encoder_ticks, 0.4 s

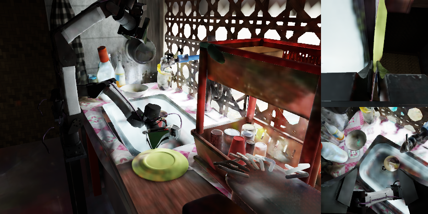R joints 10 90 119 -58 -26 -3, 369 -74 412, 70 56 -43, 55 -82 -16, 86. L joints -51 169 126 30 48 -81, 303 -391 4, -15 -98 -15, -2 -14 99, 7. Camera -86 -1213 550, 42 83 -37, 89 -45 0
2160,3072,3406,1387,1756,2013,86,1472,3972,3484,2394,2589,1128,7

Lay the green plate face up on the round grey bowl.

2160,3072,3406,1387,1756,2013,87,1472,3950,3471,2455,2604,1066,0
